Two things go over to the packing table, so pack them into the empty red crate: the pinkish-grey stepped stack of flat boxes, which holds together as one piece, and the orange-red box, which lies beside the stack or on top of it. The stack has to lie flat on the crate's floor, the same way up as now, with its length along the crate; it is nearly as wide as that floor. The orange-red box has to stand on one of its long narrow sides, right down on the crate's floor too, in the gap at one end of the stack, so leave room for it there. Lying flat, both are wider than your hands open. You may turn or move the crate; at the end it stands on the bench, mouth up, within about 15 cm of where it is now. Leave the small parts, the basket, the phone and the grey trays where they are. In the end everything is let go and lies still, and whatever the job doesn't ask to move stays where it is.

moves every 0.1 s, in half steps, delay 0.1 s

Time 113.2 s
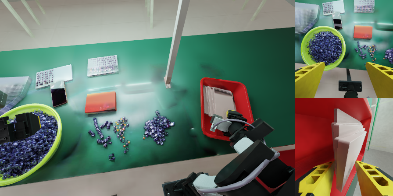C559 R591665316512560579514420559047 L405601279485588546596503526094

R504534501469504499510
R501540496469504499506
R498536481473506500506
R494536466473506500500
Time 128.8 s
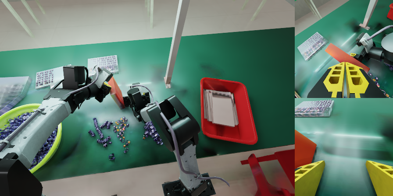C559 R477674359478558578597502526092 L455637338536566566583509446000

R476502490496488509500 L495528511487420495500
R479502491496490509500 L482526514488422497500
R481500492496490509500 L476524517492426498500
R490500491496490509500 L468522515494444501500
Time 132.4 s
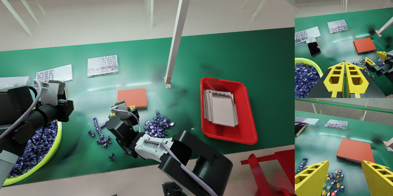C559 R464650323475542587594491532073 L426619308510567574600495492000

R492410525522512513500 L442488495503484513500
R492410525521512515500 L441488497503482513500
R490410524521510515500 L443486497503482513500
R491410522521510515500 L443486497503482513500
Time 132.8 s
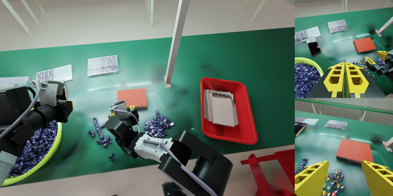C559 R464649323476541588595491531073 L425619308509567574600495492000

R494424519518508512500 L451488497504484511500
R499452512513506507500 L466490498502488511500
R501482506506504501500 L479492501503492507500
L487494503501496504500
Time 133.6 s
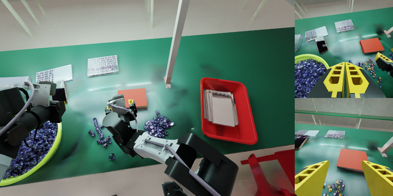C559 R464638326478531592597494525073 L419619307500567574600500499000

L501492502
L501494502
L501496502
hold
hold
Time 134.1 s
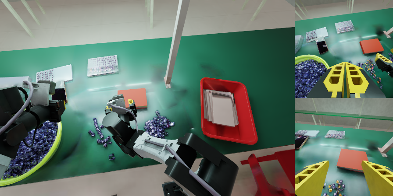C559 R464638326478531592597494525073 L419618307500566575600501499000

hold
hold
R510508509498484491489 L509516516500500498514
R523512518498470483489 L515532532500500498512
R536516523497458477485 L519548543501500496520
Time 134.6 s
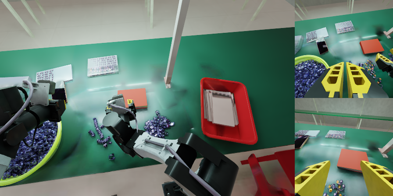C559 R464638327475531592596493528065 L419617309500565576600501499008

R543520518496452472489 L527566543495500495512
R534522512495446470484 L526578539491500494518
R527524506495442470489 L526586537489498493513
R526528502495440470485 L527586535489498493518
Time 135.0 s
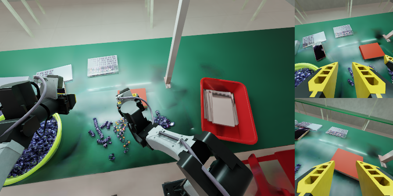C559 R471639333463536586588483545044 L422621318503562578600500497033

R527528500495440470489 L527586533491498496513
R525524500496438472484 L527586533491498496518
R520510503500438475489 L527586533489498495513
R516496510503438480485 L527588533489498493518
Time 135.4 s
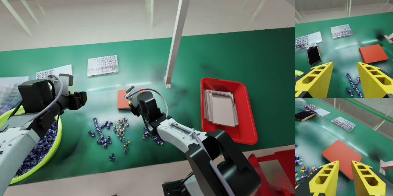C559 R477646335451550572570474566024 L425629326504562579600499496058

R516496512503438480490 L527584533491498494512
R520508513503438480491 L527584535493498494514
R522522513501438478495 L529588535493498496510
R525530514501440480492 L530594538493498496511
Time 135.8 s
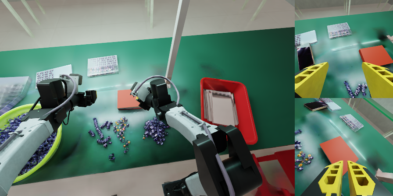C559 R483647338441558556548469582006 L429638333506562579600497495079

R525530516504440481500 L530596538493498496507
R516520510507454489500 L523574526493498496500
R516522510506456491500 L521570525495498497500
R519524508502460490500 L521558534
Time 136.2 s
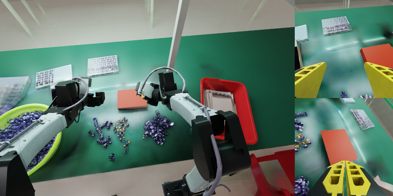C559 R487652340437566540523467591000 L432651339507564577600495495087

R525528514502462490500 L525560534
R517522508503472495500 L520548519
R513518507505476497500 L516538518499498498507
R512518503500478498500 L515530522500498498507
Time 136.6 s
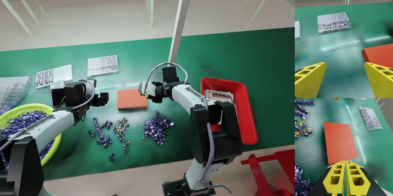C559 R491655342436571530507466594000 L434658343507564576600495495089

R515520506499480498500 L516534520
R516520504498484500500 L517538514
R512518503498486500500 L516532512
R510516500498488501500 L515528514
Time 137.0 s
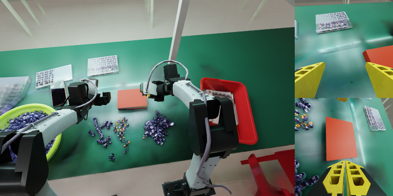C559 R493657343436573525497465594000 L435662346508564576600494495093

R510518500498488501500 L516524512
R513518499496490501500 L516526512
R513518499496490501500 L514528509
R509516498495492503500 L513524507
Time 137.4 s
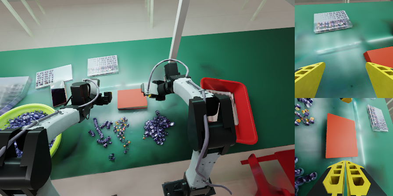C559 R494658344437574522492465593000 L436664348508564577600494495093

R505514497495494505500 L511520505
R503512495495496505500 L512514503
R503510495494498507500 L510512502
R504510493492500506500 L512514503
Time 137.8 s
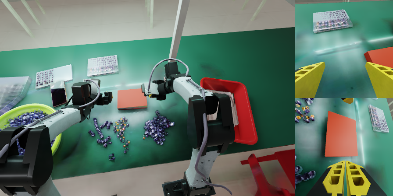C559 R495659344437575521489464593000 L436665349508564577600494495093

R504510493492500506500 L510512502
R503510495495500505500 L508512500
R501506496 L504508499
R499504496 L500504500
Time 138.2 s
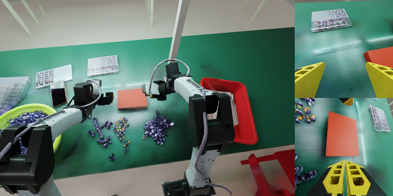C559 R495660344436574520490466593000 L437666349507564576600494495093

R499504496
R501506496
R501506496
R501506496
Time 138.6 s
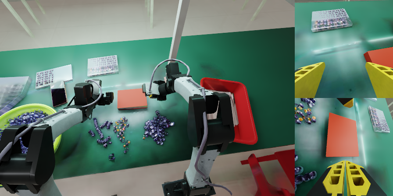C559 R495659344435573520490466593000 L437667349507564577600494496093

R501506496
R501506496
R501506496
R500504498
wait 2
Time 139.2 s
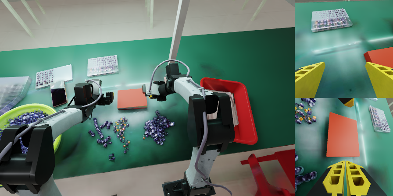C559 R495660343435573519490466594000 L437667349507564577600494496093

hold
R503524503 L506524499
R505548505 L511546498
R509568504 L515564495
R510574500494498499500 L515576487494500499500
R508556502 L512568482492498498500
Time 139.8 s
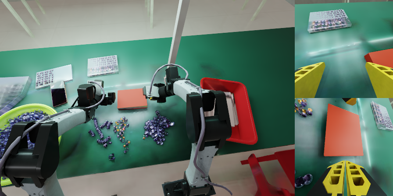C559 R496668344435574520490466594000 L439671351508561579600494495093

R504540501 L509560479492498498500
R500524502 L506544481492498500500
R498516500 L506536483494498501500
R490508498 L506532481494498501500
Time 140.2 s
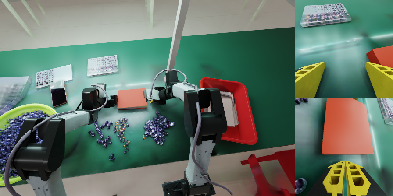C559 R497674345435574519489467594000 L440677351508561579600494495093

R482502496 L506530481492500500500
R474500496 L507528479492500500500
R468498495 L506526481492502498500
R467498492 L507526479492502498500
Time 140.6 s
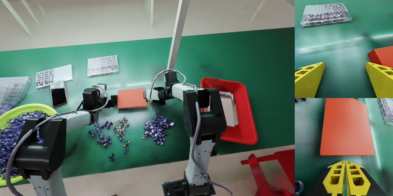C559 R495675345435574519489466593000 L440677352507561579600494496093

R477500495 L506526481492502498500
R481498496 L506522483492502500500
R475498494 L506522485492502500500
R468496495 L506520485494502501500
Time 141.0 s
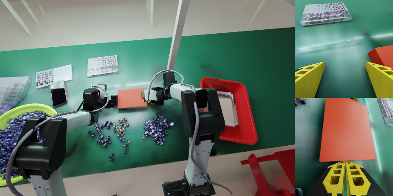C559 R494675345435574519490467594000 L440678351506561579600494497093

R463496493 L506520485494502499500
R463494491 L506520485492502498500
R463494490 L505518487492502498500
R463492490500494502500 L505516487494502499500
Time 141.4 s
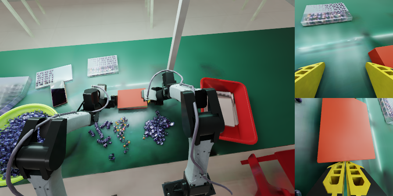C559 R493676345437575520492467594000 L440678351506561579600494497093

R463492490501494502500 L505516489494502499500
R463492490501492502500 L505516489494502499500
R464492488500492502500 L504514491494502499500
R464492488499492504500 L505514489494502499500
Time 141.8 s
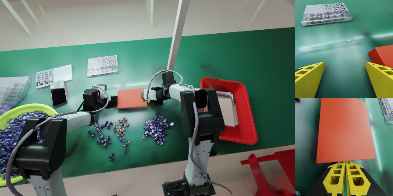C559 R493676346437575521492467594000 L440678351506561579600495497093

R464492488499492504500 L504514491
R464492488499492504500 L504514491
R464492488499492504500 L504514491
R464492488499492504500 L505514489
R464490488499492504500 L507514489
R464492488499492504500 L504514491
R464490488499492504500 L504514491
R464470488499494504500 L504510491
R462450487499496504500 L504504491
R454426487498506508500 L502504492
R446400492499514512500 L501502494
R442384495500526518500 L501502494
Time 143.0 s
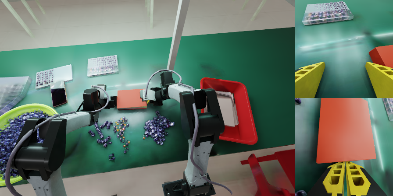C559 R493675345440578521495470595000 L439678351504562579600496498093

R433372495500532525500 L503500495497504495500
R426380493497536530500 L507500496497506495500
R423392488495538532500 L513500497499508494500
R420408482491540531500 L517500498500510492500
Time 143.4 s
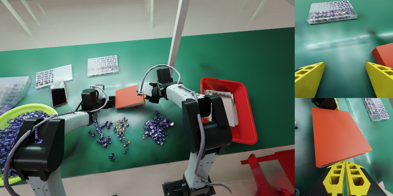C559 R489662347444575534515469594000 L436678350501563578600497501093

R419418475487542530500 L519500496500510492500
R418428473485542529500 L521500497498512489500
R418438473484542527500 L523500497498512489500
R418452471482542527500 L523498497499512487500
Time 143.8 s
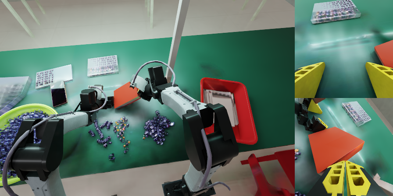C559 R481650349447570548542472587000 L434679350499563578600500502093

R422460472482542525500 L523498499499512487500
R420466473482542525500 L521498499501512488500
R414468474482542525500 L517496498501512488500
R410474473482542527500 L515500497499512487500
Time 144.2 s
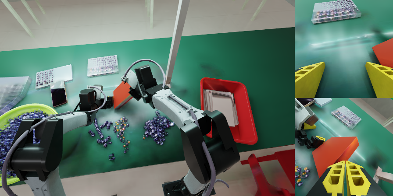C559 R473642349455567559564478574000 L434679350499563578600500502093

R418486475478544524500 L511500496499512487500
R453508483480536514500 L513498499499510487500
R472518496481538510500 L509498498499508487500
R482520500485540505500 L502498499501506488500
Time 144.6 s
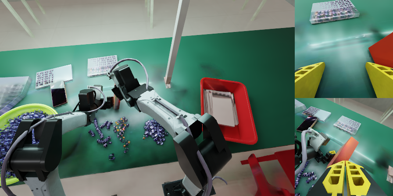C559 R460635346456564563577491563000 L434679349501563578600499499094

R477518501485538505500 L500498500500506490500
R489520502489530502500 L500500498498506489500
R497520505490526500500 L499500498500504490500
R499520506490524498500 L498500500500504490500
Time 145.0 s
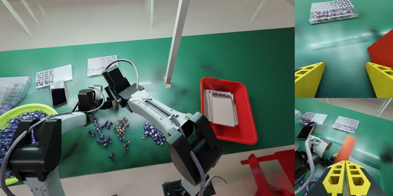C559 R455634346462565565585498553000 L434678349503563578600498498094

R495520505492524498500 L499502498498504491500
R493518504494522499500 L497502497498504491500
R491518504494522499500 L496500499500504492500
R491518504494520499500 L496500501499502494500
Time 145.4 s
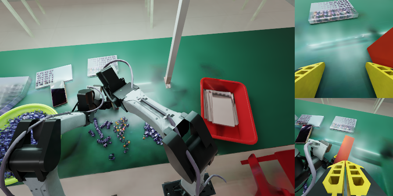C559 R453634346467566567589500545000 L434678349505563578600496497094

R493518503494518499500 L494502499
R500518502495514497500 L496502499
R503518503495510497500 L496502501
R503518503495506495500 L496502501
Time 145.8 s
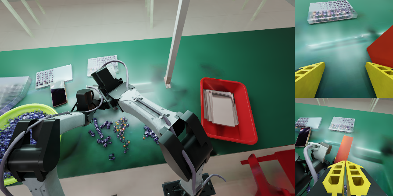C559 R452633347470566568592502539000 L434678349506563578600495496094

R503518503495504495500 L496502501
R503518503497504495500 L496502501
R503518503497502495500 L496502501
R501518502 L496502501
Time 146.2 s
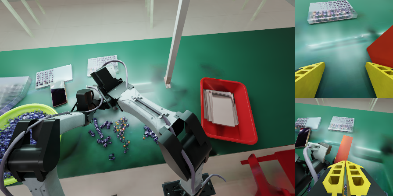C559 R452633347471567568593502538000 L434678349506563578600495496094

R503518503 L496502501
R504518501 L496502501
R506518501 L496502501
R506518501 L496502501
R506518501 L496502501
R506518501 L496502501
R506508501 L488500499
R506496501 L480496499
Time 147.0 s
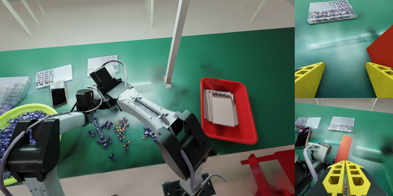C559 R452633347471567568593502538000 L434678349507563578600495496094

R506478501 L468490495
R506460501 L461482493
R504448491507506504514 L447462488
R502436482519510508510 L435444487501494504500
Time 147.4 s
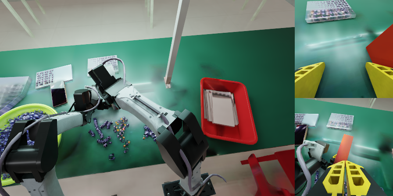C559 R453634346475571566593499537002 L433677348511564576599491492094

R502436464530514513525 L432418491504492507500
R508438446536518514517 L435394497510492509500
R520440449532518512509 L447384508518494510500
R524448458532522512517 L447360517525496514500
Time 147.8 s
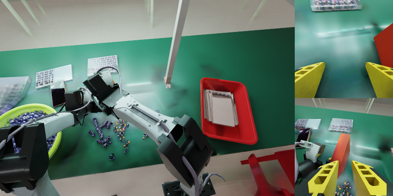C559 R450632340475563574594498533028 L427676341512572569599487496094

R528456466532524512517 L445342518529498515500
R528456476526520510508 L451358524529498515500
R530460478523518507500 L453362526531498515500
R527470482524518510515 L448360519529500517500
